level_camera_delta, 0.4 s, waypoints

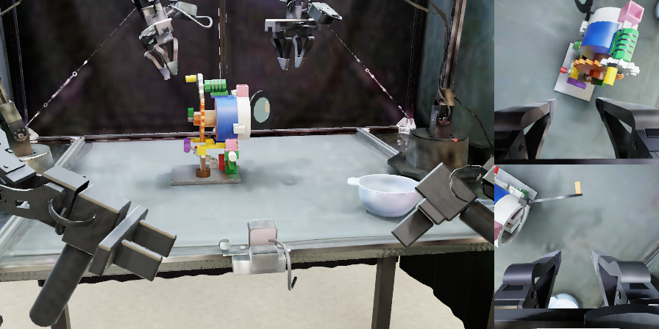R 106 107 1162, 0 100 -1, 78 0 63, 37. L -180 130 1126, 37 92 -9, 42 -26 -87, 44. Camera 369, 0 30 95, 100 0 0

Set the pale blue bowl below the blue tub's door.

R595574388498502509501 L500525528467467520501
